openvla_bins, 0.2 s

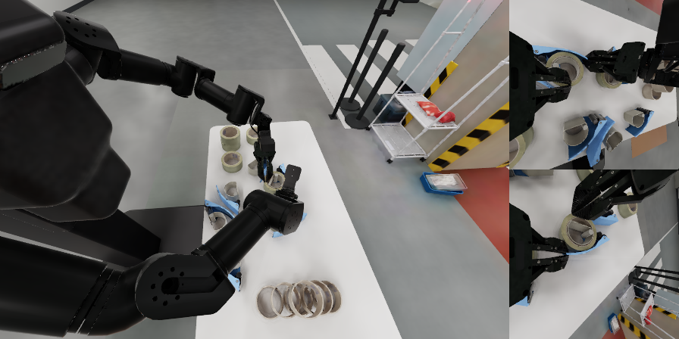R 136 108 776, 21 -1 98, 94 27 -20, 2. L 47 42 779, 6 90 44, -100 8 -3, 3. Camera 717, 0 -60 -80

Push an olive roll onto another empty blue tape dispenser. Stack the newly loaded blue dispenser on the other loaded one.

128 128 128 128 128 128 0 127 132 125 128 128 128 3
